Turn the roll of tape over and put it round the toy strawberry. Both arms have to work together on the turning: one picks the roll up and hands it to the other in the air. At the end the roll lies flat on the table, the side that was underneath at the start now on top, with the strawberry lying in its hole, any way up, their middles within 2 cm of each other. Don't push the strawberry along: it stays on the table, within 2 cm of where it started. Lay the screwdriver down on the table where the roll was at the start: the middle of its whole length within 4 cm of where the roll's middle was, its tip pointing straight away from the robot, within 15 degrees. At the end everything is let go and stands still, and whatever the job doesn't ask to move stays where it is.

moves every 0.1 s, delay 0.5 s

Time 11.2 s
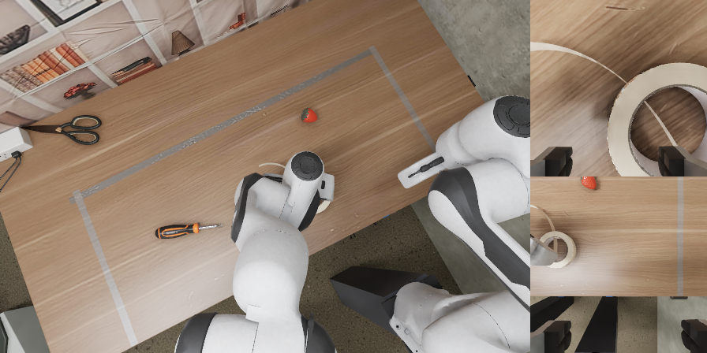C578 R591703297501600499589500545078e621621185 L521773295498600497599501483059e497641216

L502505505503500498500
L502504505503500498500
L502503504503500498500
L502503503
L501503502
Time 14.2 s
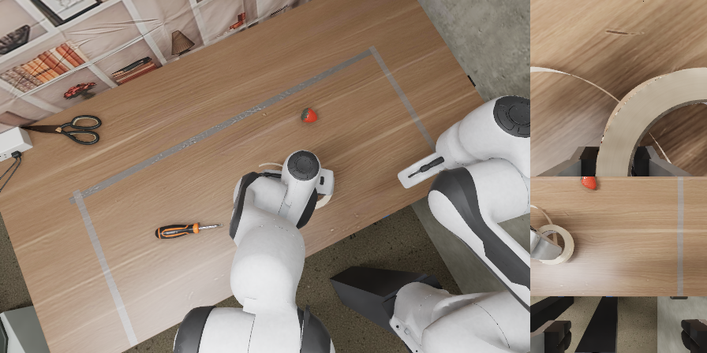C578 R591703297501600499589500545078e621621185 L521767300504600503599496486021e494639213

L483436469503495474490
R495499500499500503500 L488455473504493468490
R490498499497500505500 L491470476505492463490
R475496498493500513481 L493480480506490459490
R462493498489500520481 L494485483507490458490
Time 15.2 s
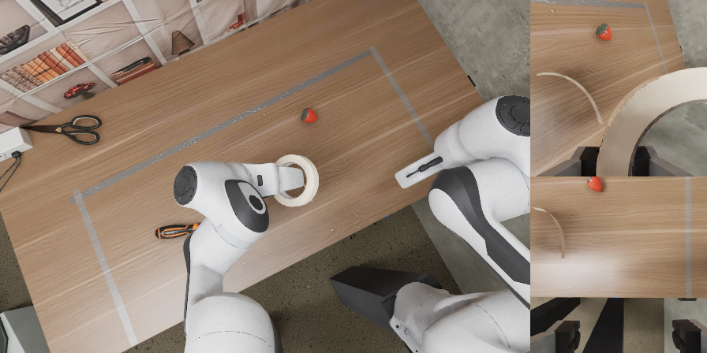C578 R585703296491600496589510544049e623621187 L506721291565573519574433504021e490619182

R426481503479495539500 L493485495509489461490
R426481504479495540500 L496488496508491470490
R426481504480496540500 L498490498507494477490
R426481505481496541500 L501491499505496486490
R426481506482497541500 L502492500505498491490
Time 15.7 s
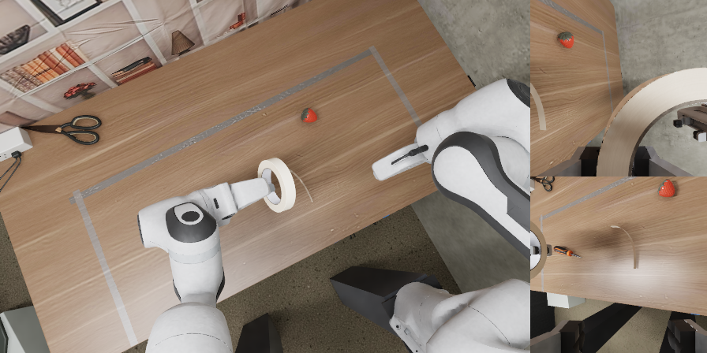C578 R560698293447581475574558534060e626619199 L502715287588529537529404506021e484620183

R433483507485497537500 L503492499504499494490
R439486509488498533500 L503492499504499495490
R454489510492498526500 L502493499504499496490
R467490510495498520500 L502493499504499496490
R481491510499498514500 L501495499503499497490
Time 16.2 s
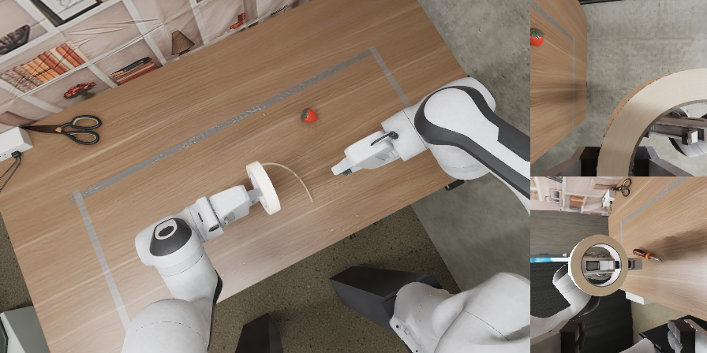C578 R533692291416535458533593512060e619616216 L500714286589505545504400504021e478622185

R490490510501499510500 L501498498
R494489508502499507500
R496489507503499506500
R496489505503499506500
R496489505502499506500
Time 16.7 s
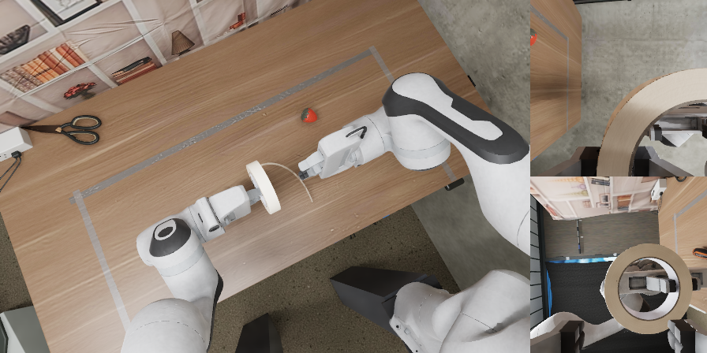C578 R516691291411505455507600498060e606616228 L501712286589501545501400501021e478622186

R497492504502499505500
R498497503501499503500
R498500502
R499501501
hold
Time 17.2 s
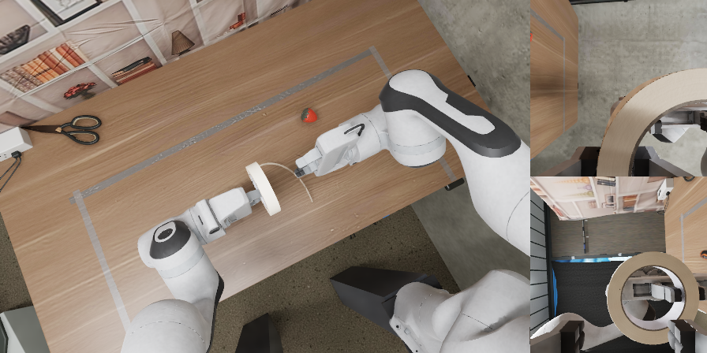C578 R516689292411502455503600499060e604616229 L501712286589500546500400500021e478622185

hold
hold
hold
R497499497
R493499495
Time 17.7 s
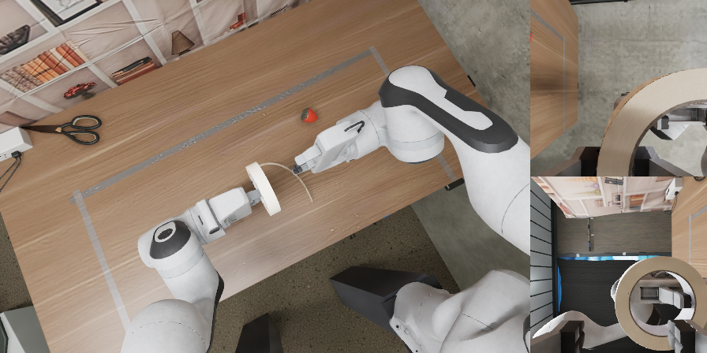C578 R515688293411500454500600500060e602617230 L501712286589500546500400500021e478622185

R482499489
R472499483
R466500479
R465503479
R470503482
R475504485501502498500
R481504489501502498500
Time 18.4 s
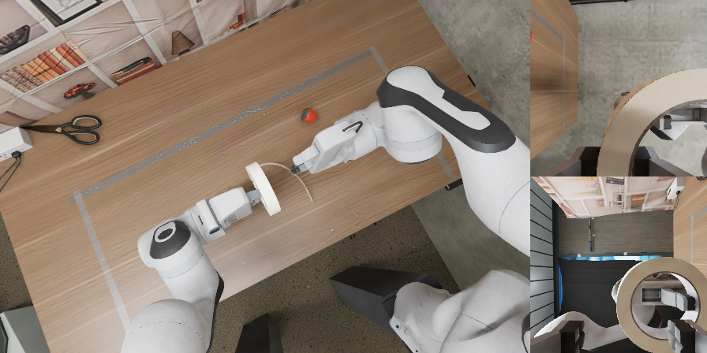C578 R512687292411498454498600499060e602617230 L501712286589500546500400500021e478622185

R484504491501502498500
R488504494501502497500
R491505496501502497500
R494504497501502497500
R496504498501502498500
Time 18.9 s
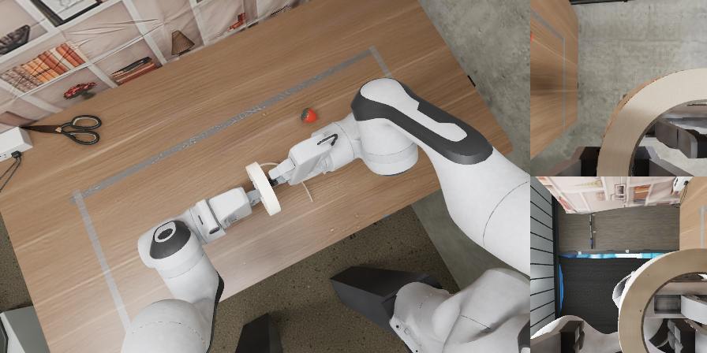C578 R501687285412498453498600499060e600617229 L501712286589500546500400500021e478622185

R496504499501502498500
R497504499501502498500
R497504499501502498500
R497503498
R498502498501501499460
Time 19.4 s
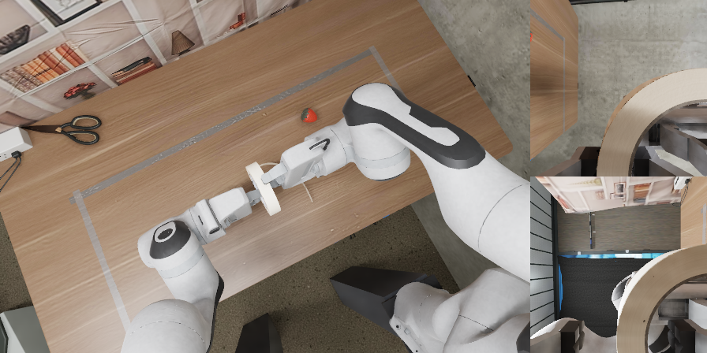C578 R498687284412498453498600499060e599617229 L501712286589500546500400500021e478622185

R500501498501500499460
R501500498500500500460
R502499499500500500478
R502499499500500500479
R502499499500500500479
R502499499500500500479
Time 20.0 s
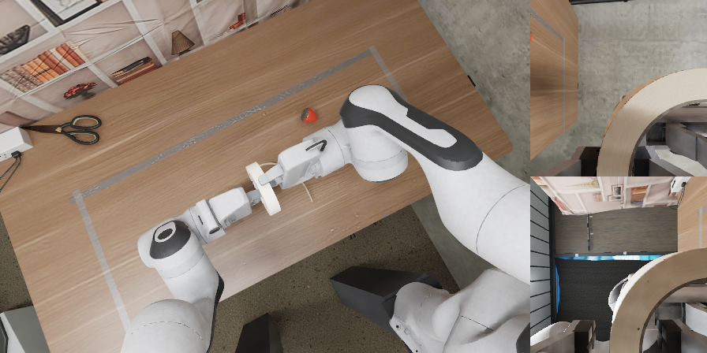C578 R497688284411500454500600500022e599617229 L501712286589500546500400500021e478622185

R502499499
R502499499
R502499499
R502499499
R502499499
R502499499
R502499499
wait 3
L499500501499500500529
R501500499 L499500501499500500529
R503500500 L493500498499500500528
R505499502 L489501494501500500507
R510499508502500498490 L476502487501501502500
R515499512502500497490 L465502480501502503500
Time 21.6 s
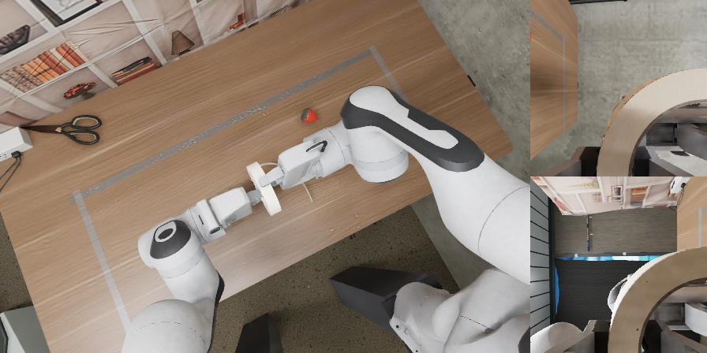C578 R497688284411500454500600500021e599617228 L501712286589500545500400500021e478622185

R520502519506500490490 L456502476499507508530
R523504524509500483490 L453501474498512512530
R522506528513501473490 L458501479496519520517
R520505532516501467490 L465502485495524525500
R518508535518501462490 L472503491494527529500
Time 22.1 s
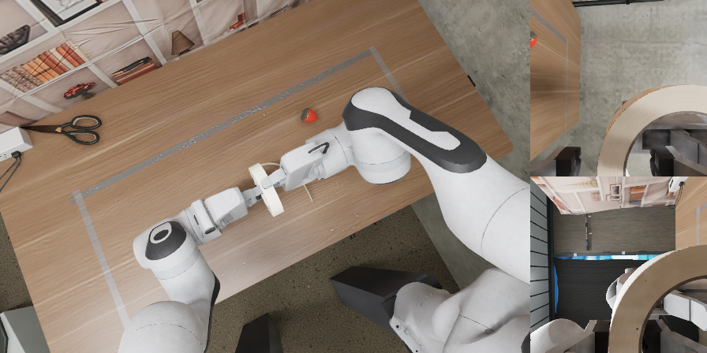C578 R500689284411502454502600501021e601616228 L496712284589502546502400502048e477622185

R516512537520502461490 L475505495494529532500
R516523539520502460490 L474509496496530533500
R517532541520502460490 L473513498498530534500
R518545543519502461490 L471518498502531532500
R519554545518503462490 L470523499504532531500
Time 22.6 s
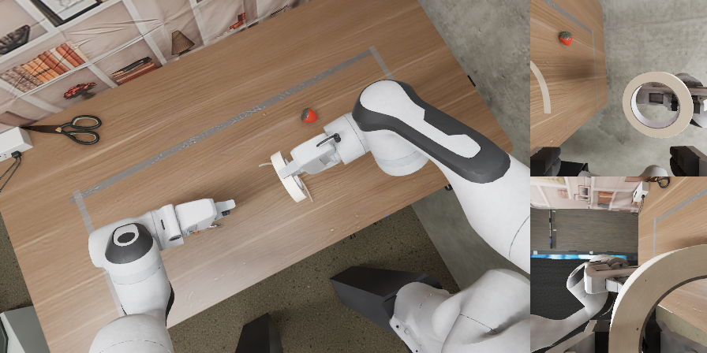C578 R511694292418538457533593519021e606616225 L479714276593529525528404505076e475622183

R518567547516503464490 L468527498507534529500
R518576549515503466490 L467530498509536528500
R517584548513503470490 L466533498511538525500
R516589547511503473490 L466535497513539523500
R515592545509502477490 L465539496515540520500
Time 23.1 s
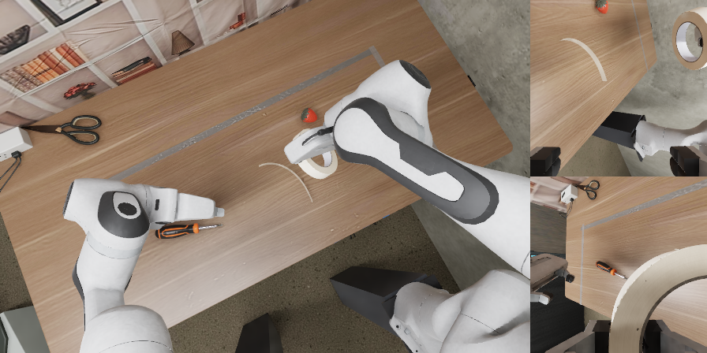C578 R522705303449582475572557540021e605616224 L468716273573568492567427491076e477622184

R515594544508502480490 L465543493516542519500
R512588541507502483490 L465548490516543516500
R510582539506502485490 L465551488516544514500
R504565533504502489490 L465555487515545511500
R500549528503503492490 L464559486515547509500
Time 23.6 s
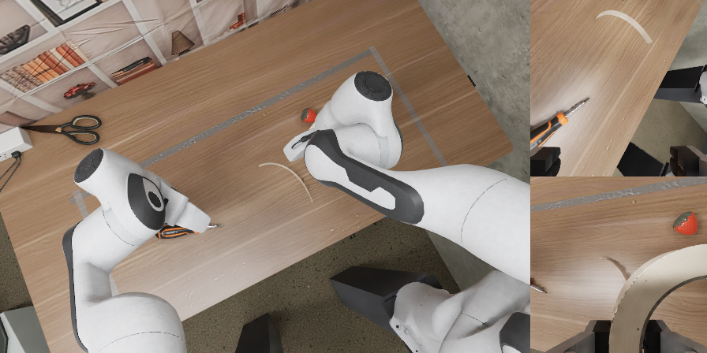C578 R532733316482598492586520547021e591620234 L454725273536591479577459451076e478622185

R496531522502503495490 L467558487513544506500
R494517517502502497490 L470556487511540504500
R493510514501502498490 L478545490508532502500
R493507512 L485535492505525501500
R494507511 L493523495503517500500
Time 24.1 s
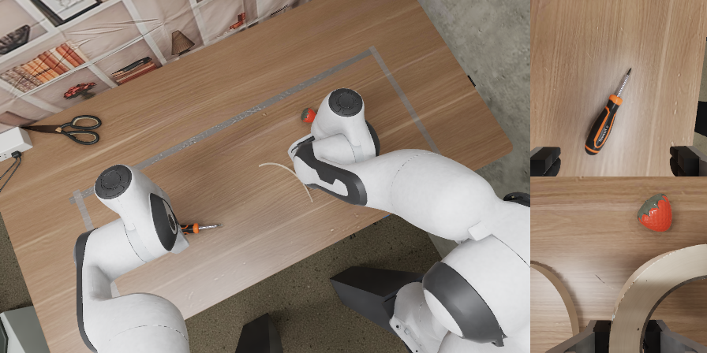C578 R539758325498600498588503547021e577628246 L439740271506599490548488413076e476623186

R495508510 L499515497501511500500
R496509508 L502510497500508500500
R497508506 L503509497499507500500
R498505503 L503509496499506499500
R499502501 L504509496499506499500
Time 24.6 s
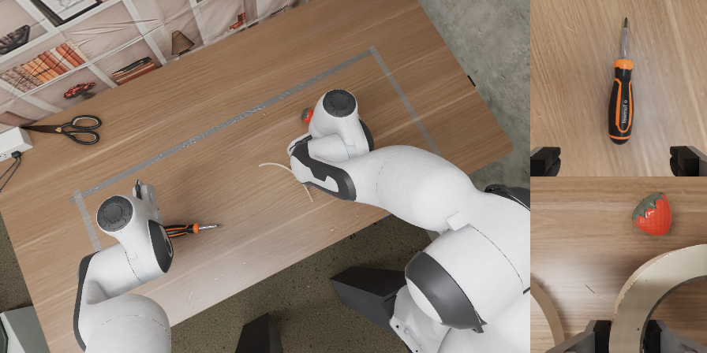C578 R538761327499600500588501547021e573631249 L429753269500600500517500401076e470626189

L503509496500504499500
R501497499 L503507497
R501497498 L501505499
R501497498 L500502500
R501497497
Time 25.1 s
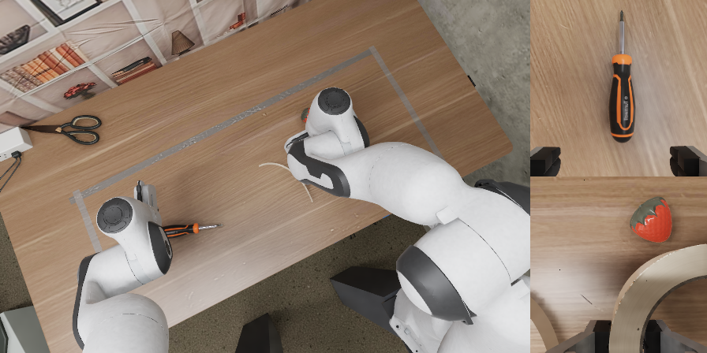C578 R537764330501600500589499546021e571633251 L429754269500600500512500401076e469627190

R501497497
R501497497
R501497498
R501497498
R501497498
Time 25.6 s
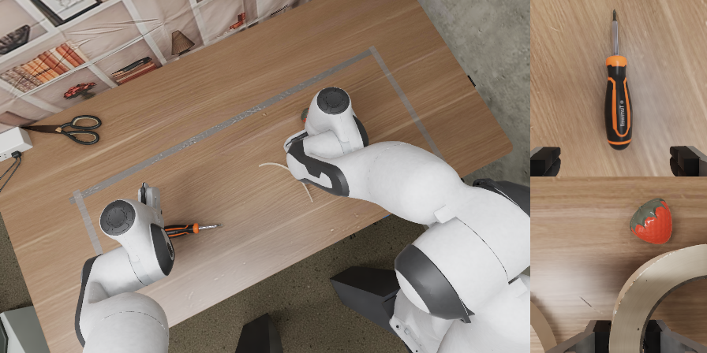C578 R537764330501600500589499545021e571634251 L430756268500600500510500400076e468627190

R501498498
R501499498
R502500498
R502501498
R502501499
hold
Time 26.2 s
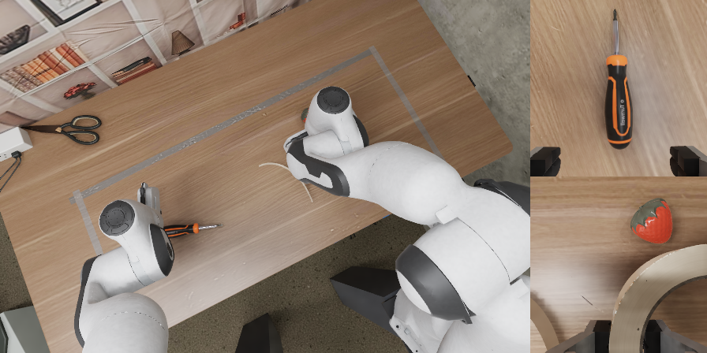C578 R537763330501600500589500546021e571633251 L430756268500600500510500400076e468628190

hold
hold
hold
R496500505
R492501510
